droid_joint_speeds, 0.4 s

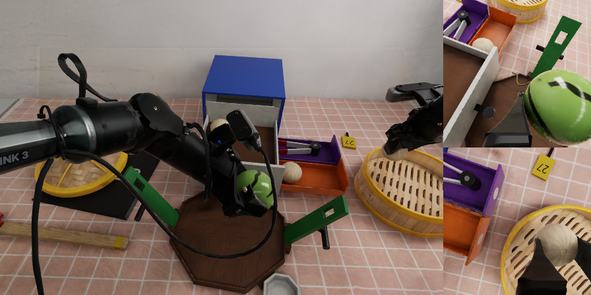R joints -12 110 -90 10 57 -28, 450 -369 121, 32 6 -95, 20 -98 1, 40. L joints -31 100 -72 -50 48 73, 296 -24 153, 7 -70 -71, -97 -22 11, 74. Camera 15 33 510, 74 -1 -67, -1 -100 1

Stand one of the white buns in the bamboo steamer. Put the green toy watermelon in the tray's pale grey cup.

[-0.20, 0.11, -0.13, 0.00, 0.00, 0.02, 0.66, -0.17, -0.11, 0.34, -0.21, -0.10, 0.37, 0.31]
